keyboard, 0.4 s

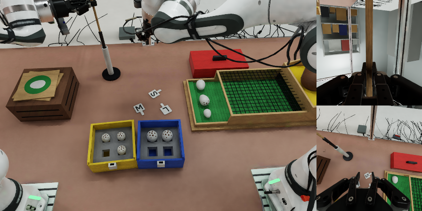R -30 540 758, -7 92 40, 98 -1 20, 45. L -285 437 890, 89 8 46, -46 0 89, 11. Camera 869, 0 80 60, 100 0 0

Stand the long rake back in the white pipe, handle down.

R> d7 f4 s2 q1 l1 z18 L> f3 x11
